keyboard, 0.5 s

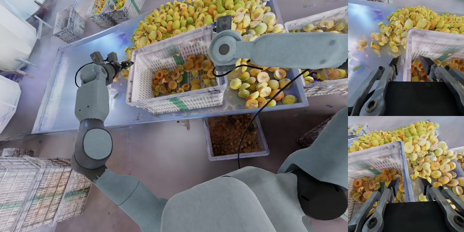R 14 564 505, -3 74 68, 99 11 -8, 50. L -509 563 562, 0 70 71, 99 -9 9, 49. Camera 1234, -34 89 31, 93 36 0

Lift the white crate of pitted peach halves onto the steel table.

R> d1 r51 s20 i4 L> r51 s21 i4
